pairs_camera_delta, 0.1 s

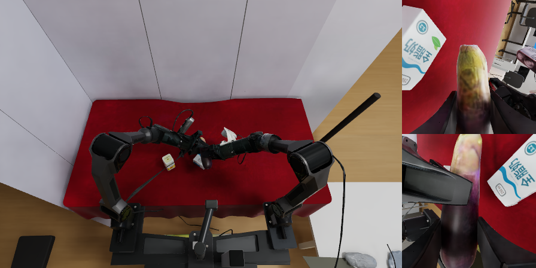R 29 91 945, -81 28 51, 58 27 77, 37. L 13 64 975, 84 29 46, 53 -62 -58, 31. Camera 1013, 0 -51 -86

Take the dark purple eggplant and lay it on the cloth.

R: position x=-1 y=+2 z=+0 rotation rx=-0.4 ry=-0.3 rz=-0.3 grip=-37 | L: grip=-31
